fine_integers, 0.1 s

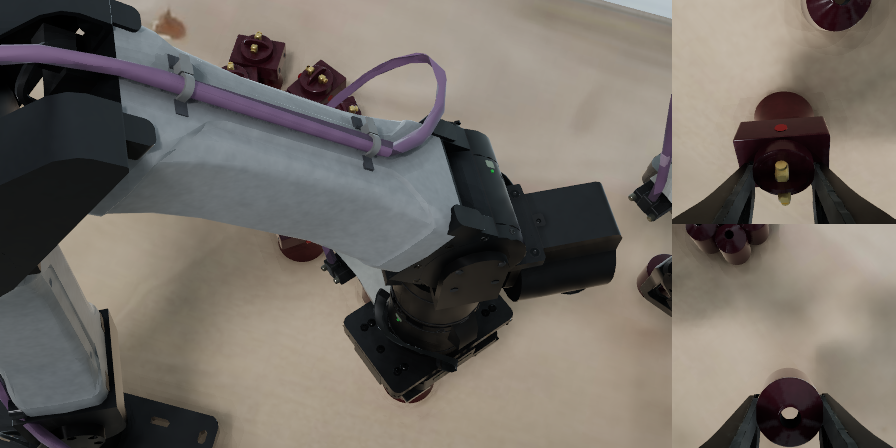R 202 -173 118, 32 32 -89, 75 -66 3, 28. L 114 -5 60, 0 0 -100, 75 -66 0, 29. Camera -117 2 711, 45 12 -89, 25 -97 0
20163,-17317,11759,-26449,-11973,-6562,2817,11406,-487,6021,28574,12993,-48,2922

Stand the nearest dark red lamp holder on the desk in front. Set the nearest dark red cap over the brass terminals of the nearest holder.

20546,-16863,12557,-26041,-12035,-6941,0,11298,-114,5727,28699,13089,-86,0
